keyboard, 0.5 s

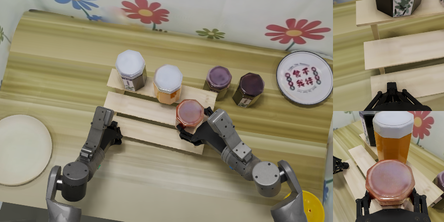R 65 892 226, -62 42 66, 73 0 69, 71. L -152 988 235, 25 67 70, 94 0 -33, 0. Camera 1042, 0 96 27, 100 0 0

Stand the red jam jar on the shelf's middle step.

R> d11 r9 s12 L> a1 r5 s2
